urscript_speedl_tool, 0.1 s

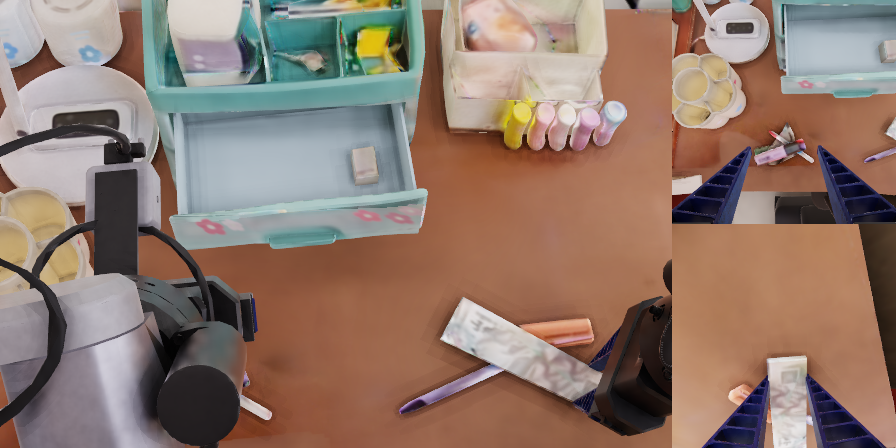R 239 846 241, -16 98 8, -45 0 -89, 37. L -125 648 248, -5 83 55, 99 -1 10, 68. Camera 859, 0 90 44, 100 0 0

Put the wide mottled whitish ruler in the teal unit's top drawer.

speedl(in_tool([-0.026, -0.006, -0.154, 0.00, 0.00, 0.00]), a=5) # right
rq_move(255) # right
speedl(in_tool([0.000, 0.000, 0.000, 0.00, 0.00, 0.00]), a=5) # left
rq_move(87) # left
